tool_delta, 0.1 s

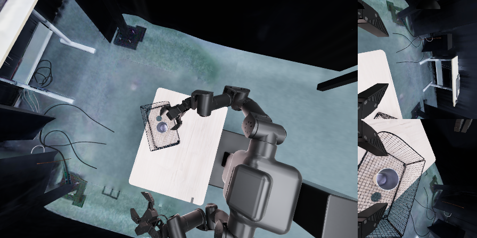R -92 951 66, -55 72 -42, -61 0 80, 108. L -266 926 -399, -70 56 44, 53 0 85, 108. Camera 1154, 0 100 10, 100 0 0

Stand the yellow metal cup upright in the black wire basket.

done
